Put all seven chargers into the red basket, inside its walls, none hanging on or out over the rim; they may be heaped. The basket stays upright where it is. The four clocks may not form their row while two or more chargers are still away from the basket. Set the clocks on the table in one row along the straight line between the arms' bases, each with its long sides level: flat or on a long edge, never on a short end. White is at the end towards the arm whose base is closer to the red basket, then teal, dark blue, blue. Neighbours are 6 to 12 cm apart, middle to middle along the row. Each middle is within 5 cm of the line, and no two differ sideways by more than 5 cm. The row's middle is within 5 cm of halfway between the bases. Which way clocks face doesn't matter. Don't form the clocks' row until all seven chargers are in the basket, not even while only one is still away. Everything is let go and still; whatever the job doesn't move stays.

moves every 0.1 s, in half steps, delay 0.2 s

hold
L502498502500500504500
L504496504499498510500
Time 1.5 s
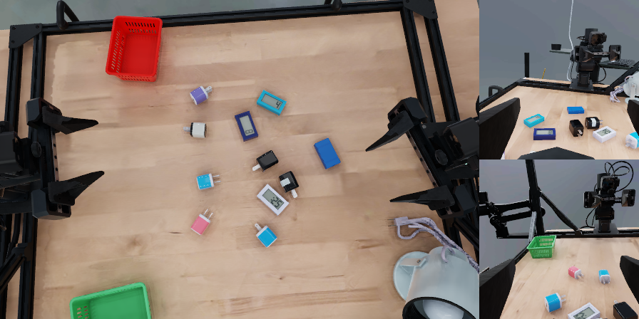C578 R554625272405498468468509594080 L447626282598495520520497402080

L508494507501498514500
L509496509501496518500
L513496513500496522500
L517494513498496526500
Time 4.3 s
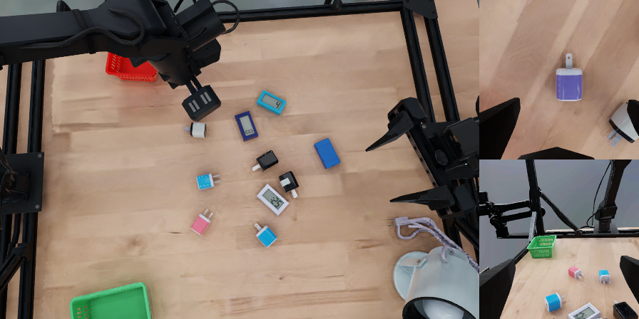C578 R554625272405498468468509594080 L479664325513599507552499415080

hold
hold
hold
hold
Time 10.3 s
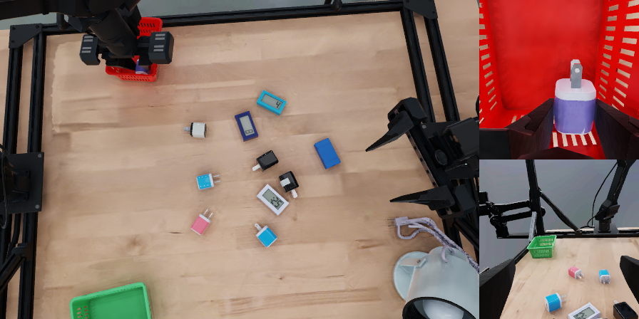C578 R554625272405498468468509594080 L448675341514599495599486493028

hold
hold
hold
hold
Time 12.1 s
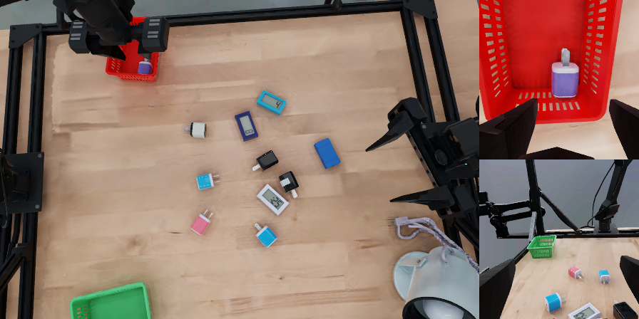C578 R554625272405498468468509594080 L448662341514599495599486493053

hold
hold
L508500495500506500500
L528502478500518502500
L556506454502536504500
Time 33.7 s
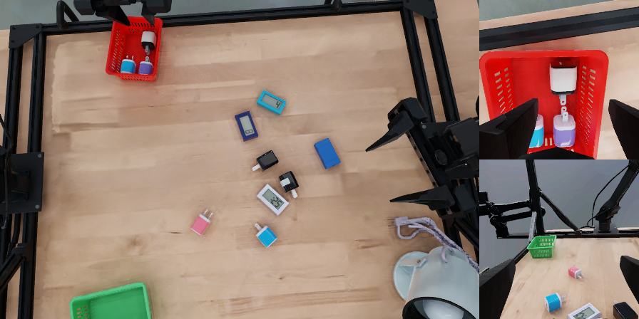C578 R554625272405498468468509594080 L450661360514599494599486491052

L585508402498514506500
L591510378498518506500
L591512358500522506500
L586512340502524506500
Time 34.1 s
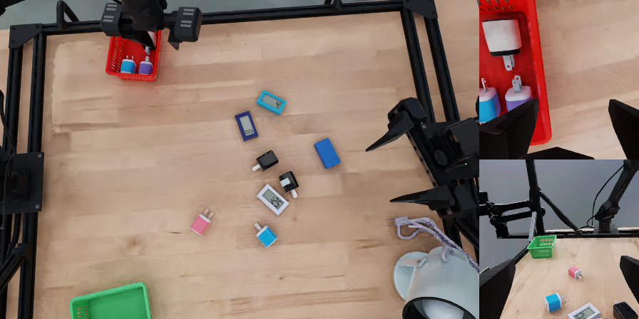C578 R554625272405498468468509594080 L465662344510599492598489482052

L575512327501524508500
L558512318501524508500
L540512314504524506500
L521512319504524506500
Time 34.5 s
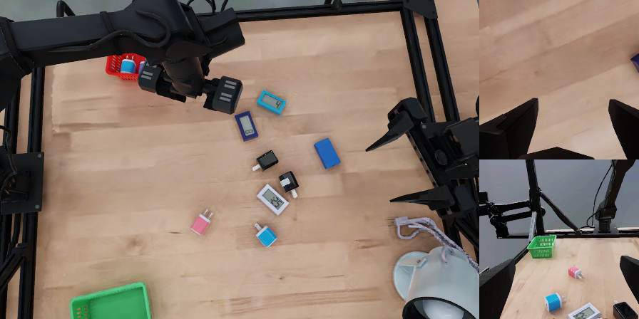C578 R554625272405498468468509594080 L482664311504600492594493466052

L506510332504522504500
L493508347504520504500
L484508366504518502500
L480506394504514502500
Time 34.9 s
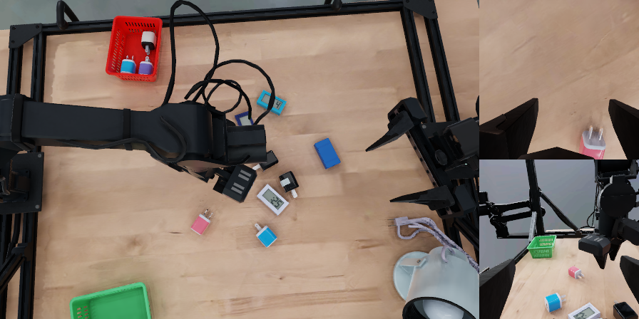C578 R554625272405498468468509594080 L486666275499600494587498451052

L482506422504510502500
L489502455
L493504483
L496502500
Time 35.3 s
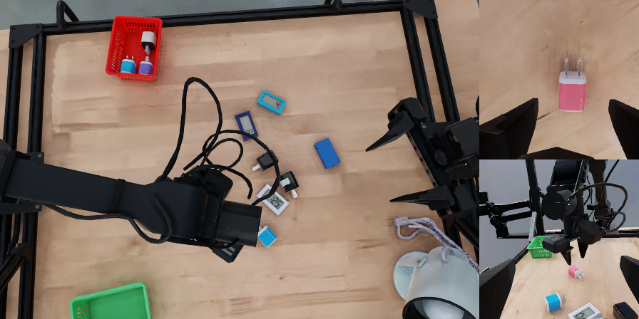C578 R554625272405498468468509594080 L483667255498600497582500443052

hold
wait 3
L500512500
L498524500
L498532498500496500500
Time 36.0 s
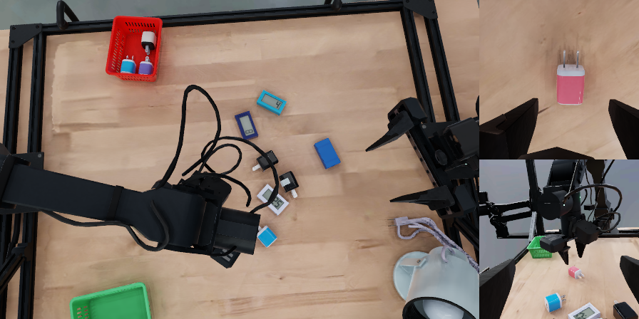C578 R554625272405498468468509594080 L482667254498600497582500443052

L500522498
L500518500
L500520500
L502524500
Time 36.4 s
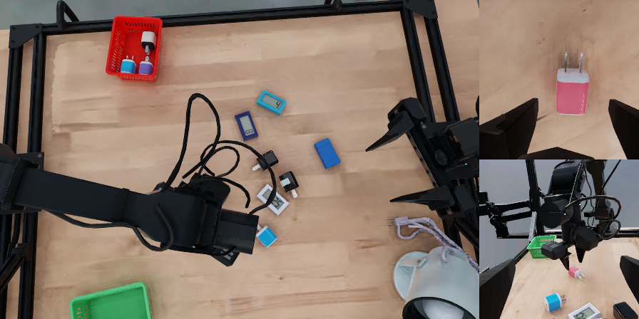C578 R554625272405498468468509594080 L482672254498600497583501445052

L500514500
L498514500
L502514500
L502512502
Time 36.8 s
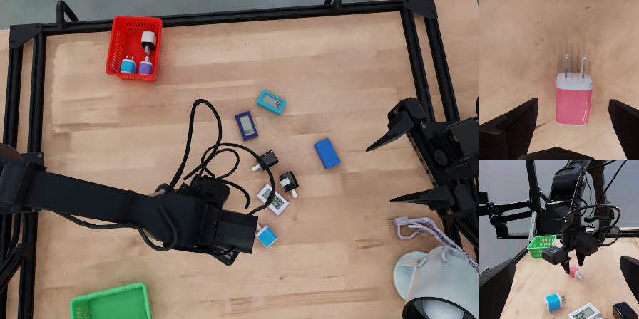C578 R554625272405498468468509594080 L482675254497600497583501445052

L500506500500500500460
L500502500500500500460
L500500500500500500460
L500500500500500500474
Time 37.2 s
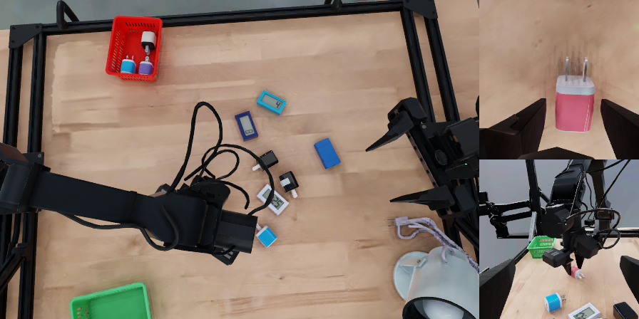C578 R554625272405498468468509594080 L482677254498600497583501445034

L498502500500500500474
L500500500500500500474
L500488500
L502476500
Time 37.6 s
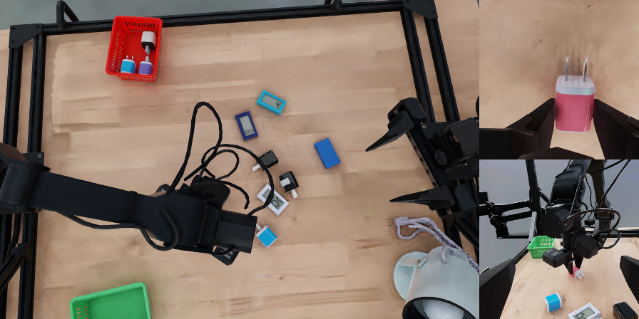C578 R554625272405498468468509594080 L482677254498600497583500445027

L502482500
L500480500
L500476500
L500468500
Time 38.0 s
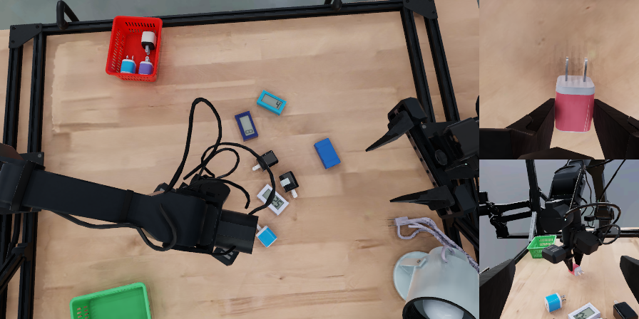C578 R554625272405498468468509594080 L482674254497600497583501445027

L500482500
L502494500
hold
hold
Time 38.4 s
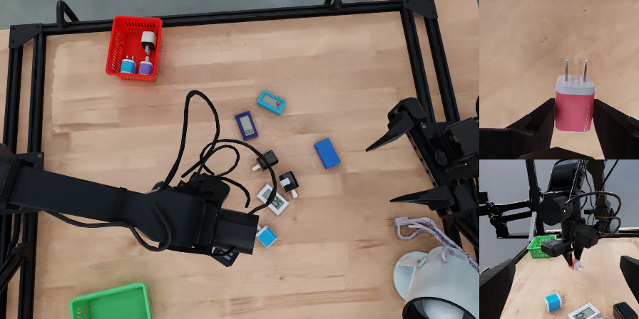C578 R554625272405498468468509594080 L482670254497600497583501445027

hold
L501498510
L506496533500498500490
L511494565502492500490
L515490599504486502490
L511486625504484502490
L499486650504482504490
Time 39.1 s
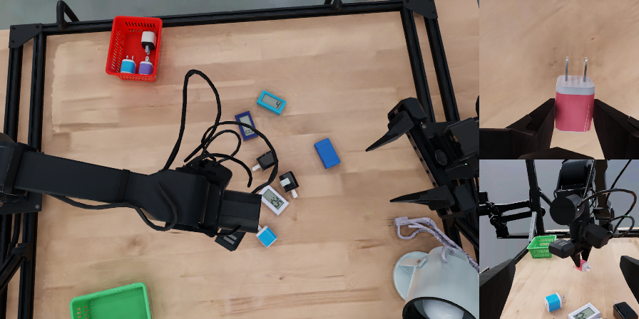C578 R554625272405498468468509594080 L484669263498600498585501448027

L486484665504480504490
L469480678504478504490
L450480683504478506490
L432478682504476506490
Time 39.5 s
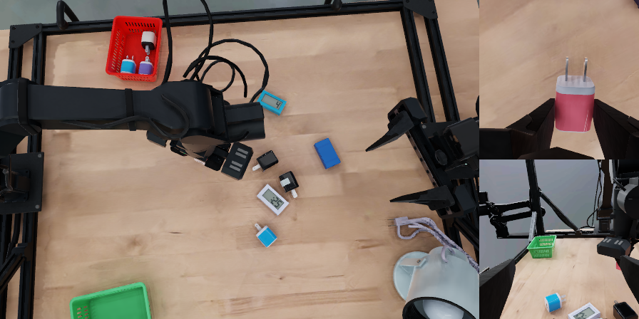C578 R554625272405498468468509594080 L483666294495600500591504460027

L415480670502478506490
L402480655500478506490
L396482639499480508490
L393482616500480506490
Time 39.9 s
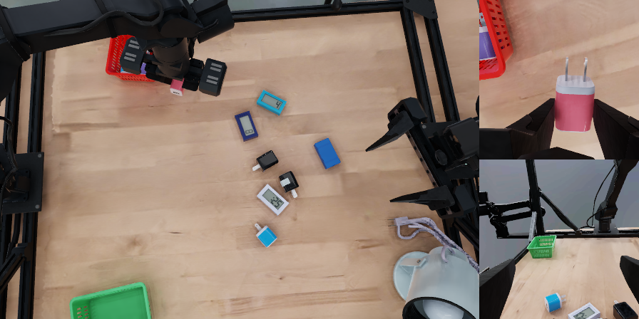C578 R554625272405498468468509594080 L468662330491600500596509475027

L401482595500484504490
L412486572498486504490
L434490549498490504490
L460494527498494502490
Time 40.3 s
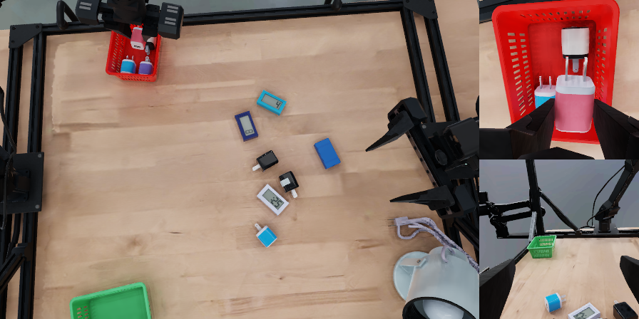C578 R554625272405498468468509594080 L447658353488599498599512488027

L483496511
hold
hold
hold
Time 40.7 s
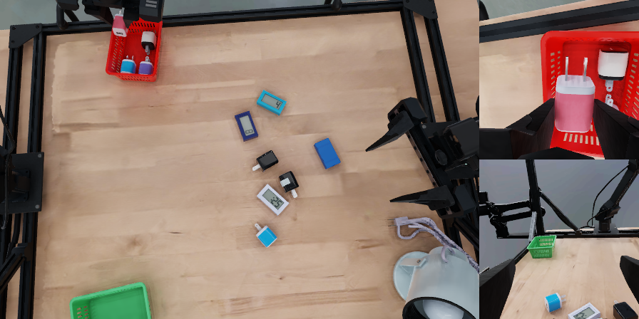C578 R554625272405498468468509594080 L440657358486599496599513491027

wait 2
L500512500
L500524500
L500530500
L500530500
L498532498
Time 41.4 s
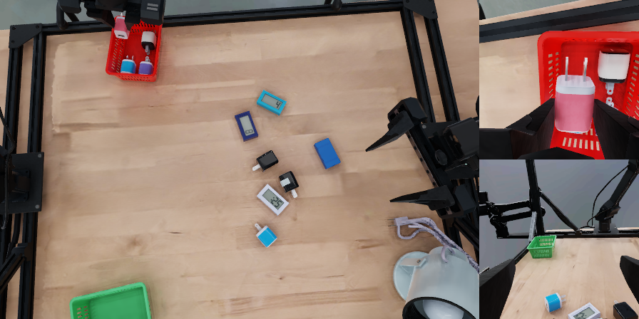C578 R554625272405498468468509594080 L440660358487599496599513491027

L498532500
L500532500
L500532500
L500518500
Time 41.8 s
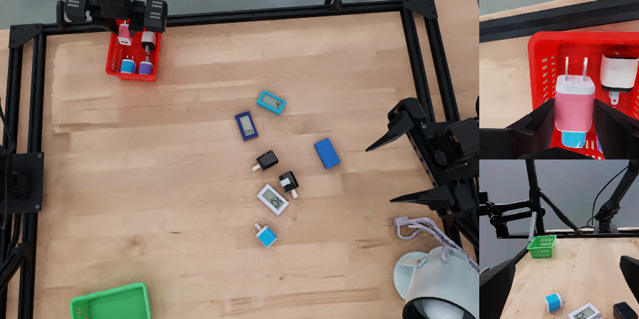C578 R554625272405498468468509594080 L440666357487599496599513491027

L500518500
L500526500
L498532498
L500524498
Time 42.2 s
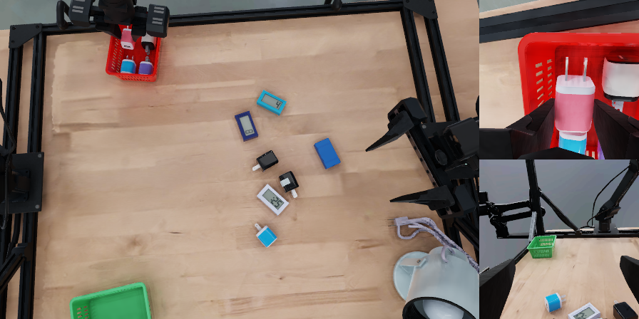C578 R554625272405498468468509594080 L440671357486599496599513491027

L500516498
L500516500
L500510500502500500514
L500504500500500500505
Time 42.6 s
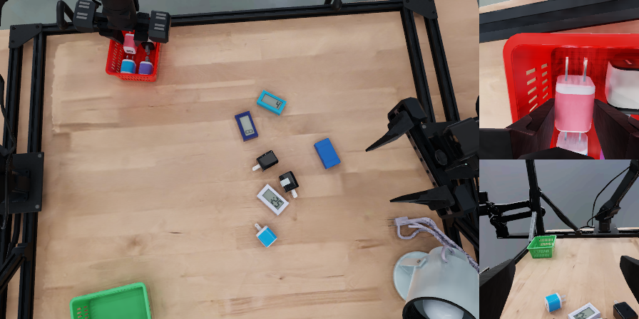C578 R554625272405498468468509594080 L440675357487599496599513491027

hold
hold
hold
hold
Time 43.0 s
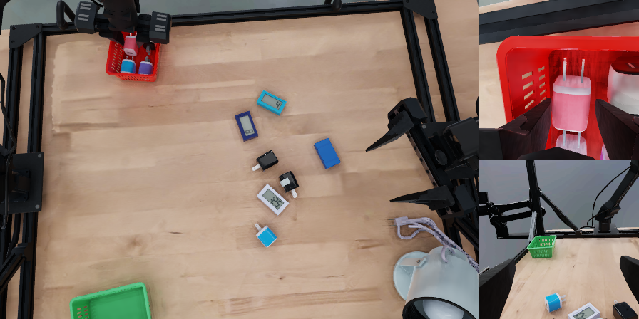C578 R554625272405498468468509594080 L440676357487599497599513491032

hold
L500488500
L502474500
L500468500
L500470500
L500470500
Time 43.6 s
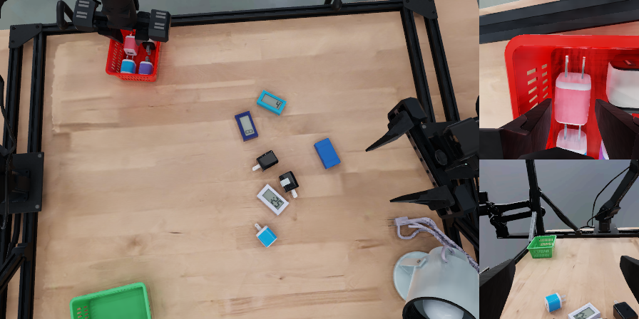C578 R554625272405498468468509594080 L440673357487599497599513491032

L500470500
L500478500
L500478500500500500526
L500472500500500500526
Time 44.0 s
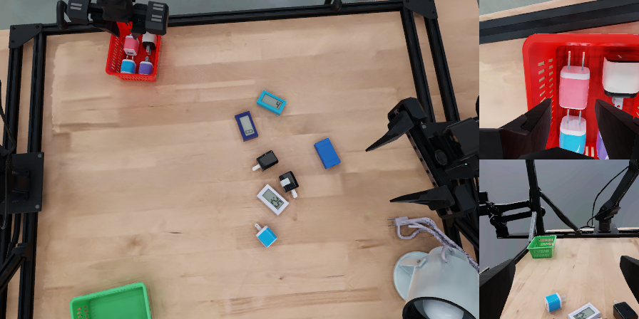C578 R554625272405498468468509594080 L440667358487599497599513491032

L502468500502500500516
L500472500
L500484500
L500496502
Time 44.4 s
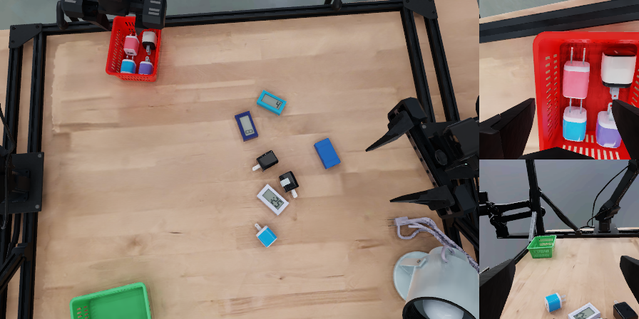C578 R554625272405498468468509594080 L440662357486599497599513491057

hold
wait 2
L510500497500504500500
L547504485504514496500
L593508469508530495500
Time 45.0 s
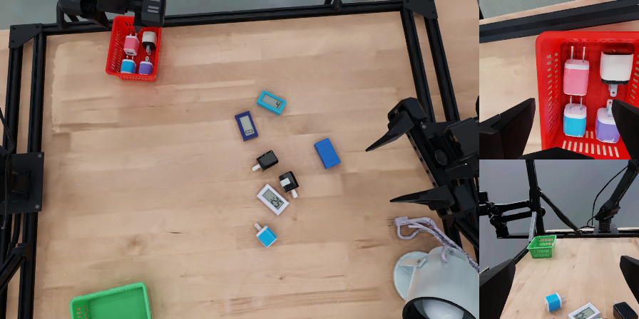C578 R554625272405498468468509594080 L440661357486599497599513491057

L634512446511544491500
L662514420513552489500
L681514387513558485500
L683514357513562483500
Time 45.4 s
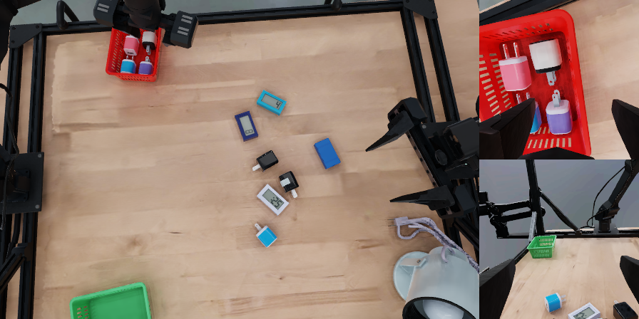C578 R554625272405498468468509594080 L461663349491599505595510470057

L673510332511564481500
L652510317511560481500
L626508315509556483500
L595506330505546484500
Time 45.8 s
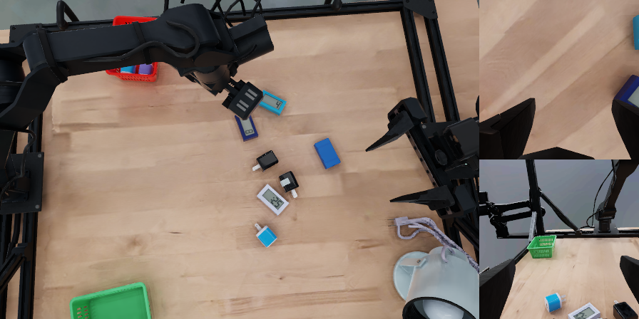C578 R554625272405498468468509594080 L496665319508599514574504433057

L562502364503536488500
L534502416503522492500
L512500467500508496500
L502500496
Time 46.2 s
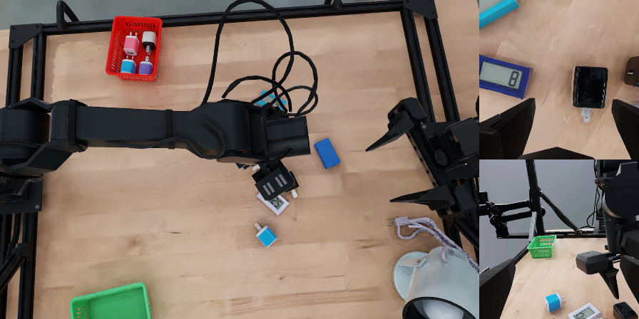C578 R554625272405498468468509594080 L513666287522597513551500414057

hold
hold
hold
hold
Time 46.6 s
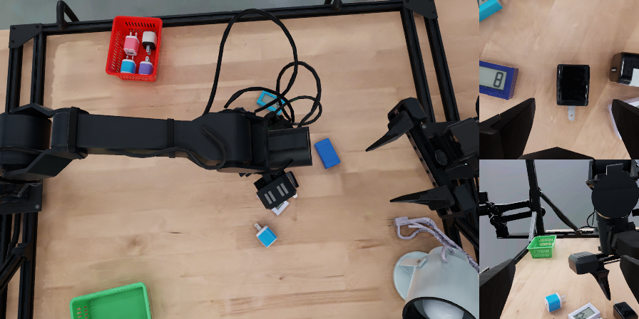C578 R554625272405498468468509594080 L514666286523596513550500413057

L504512500500504502492
L510522503500506500492
L508522503500506500495
L508520503
L506522502
L508524503
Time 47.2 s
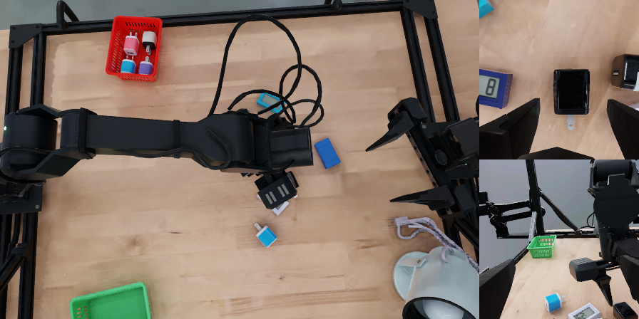C578 R554625272405498468468509594080 L516670286523596513547500412050

L506520502
L506518502
L504518502
L502514502
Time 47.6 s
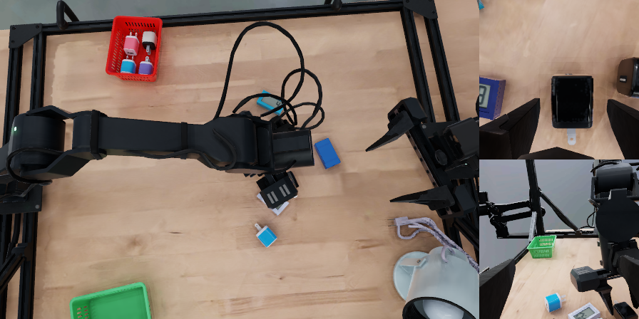C578 R554625272405498468468509594080 L517674287523596512547500412050

L500506502500500500460
L502500500500500500460
L500500498500500500463
L498500498500500500469
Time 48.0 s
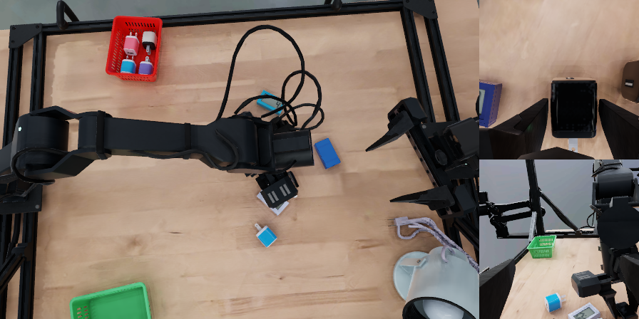C578 R554625272405498468468509594080 L517676287523596512547500412034

L500500500500500500469
L502500500500500500470
L500488500
L500476500
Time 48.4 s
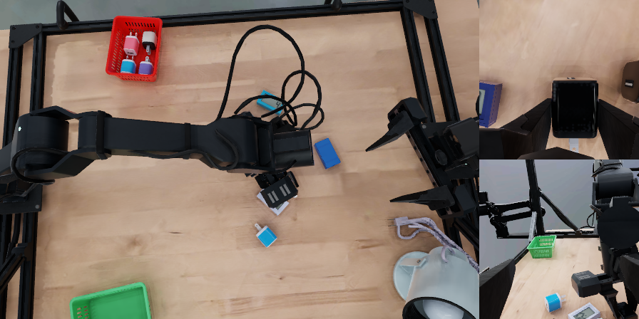C578 R554625272405498468468509594080 L517676287523596512547500412031

L500470500
L500468500
L500470500
L500482500
